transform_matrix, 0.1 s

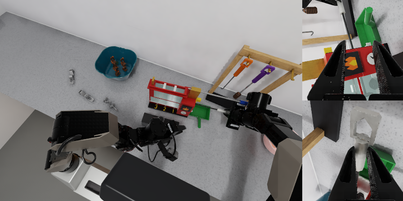R 498 -223 80, 43 26 -87, -88 -13 -47, 16. L 311 -53 132, 61 -69 -39, -35 21 -91, 31. Camera 128 4 727, 38 18 -91, 42 -91 0
right matrix: 0.231 -0.875 0.425 0.498 -0.958 -0.129 0.256 -0.223 -0.169 -0.467 -0.868 0.080; gripper: 0.016
left matrix: -0.711 -0.348 0.611 0.311 -0.694 0.209 -0.689 -0.053 0.112 -0.914 -0.390 0.132; gripper: 0.031

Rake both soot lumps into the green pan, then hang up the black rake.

right matrix: 0.241 -0.872 0.426 0.494 -0.956 -0.137 0.259 -0.191 -0.167 -0.470 -0.867 0.081; gripper: 0.000
left matrix: -0.711 -0.349 0.611 0.311 -0.694 0.209 -0.689 -0.052 0.112 -0.914 -0.390 0.132; gripper: 0.030
